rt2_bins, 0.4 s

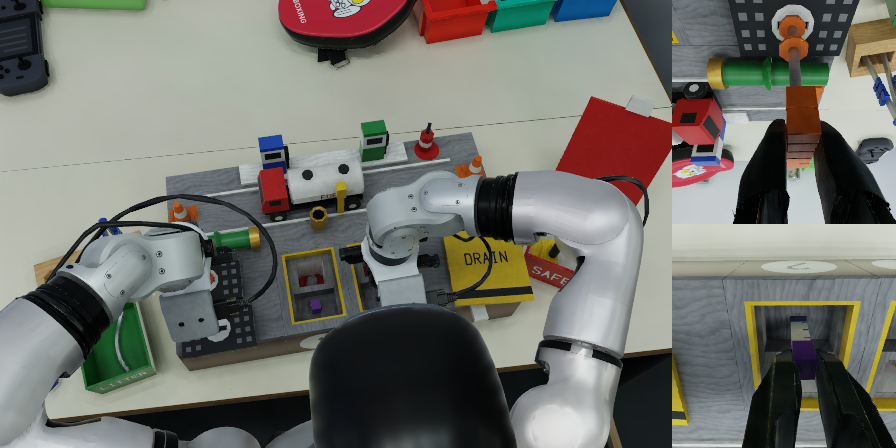R 244 -50 109, 0 0 -100, -4 100 0, 11. L 285 174 185, 47 3 -88, -5 100 1, 13. Camera -55 55 849, 46 -7 -88, -14 -99 0

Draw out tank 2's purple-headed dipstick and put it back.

0 127 128 123 128 128 128 251 128 128 128 128 128 128 255
